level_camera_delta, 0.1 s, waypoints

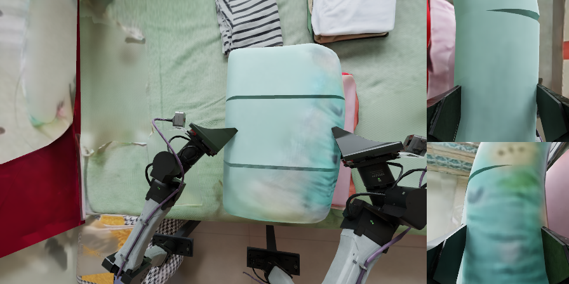R 184 543 43, -30 8 95, 26 97 0, 87. L -92 526 52, 68 16 72, 26 -96 -4, 87. Camera 855, -26 97 4, 97 26 0

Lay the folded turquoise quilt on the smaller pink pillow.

R493486476504475500499 L608460453508511491500
